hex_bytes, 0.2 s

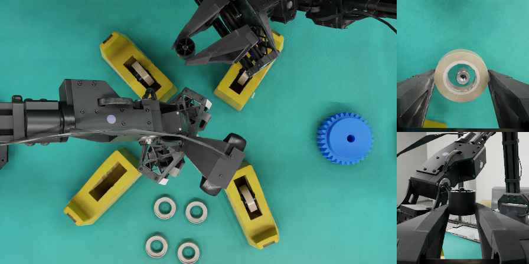R -12 486 120, -75 -39 -54, -58 0 81, 23. L -23 667 -3, 20 97 -13, -50 -2 -87, 47. Camera 722, 0 100 2, 100 0 0

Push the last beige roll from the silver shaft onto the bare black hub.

7F78077F9800800800FFF7648786187F07E4802FAF
